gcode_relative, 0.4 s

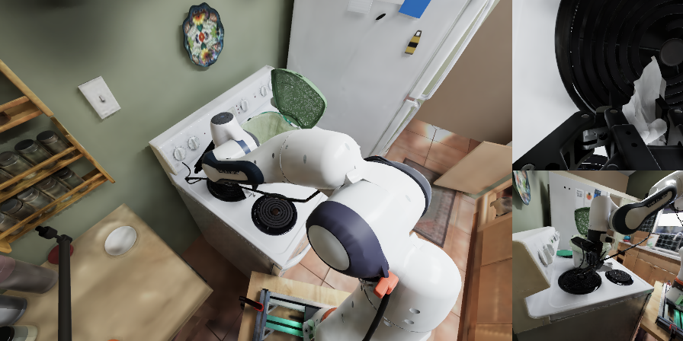R 424 446 68, 3 0 -100, 99 -17 3, 28. Camera -43 250 799, 59 12 -80, 21 -98 0

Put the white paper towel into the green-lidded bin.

G91 G1 X2.7 Y-2.1 Z89.8 A1.7 B0.6 C4.2 S0.0
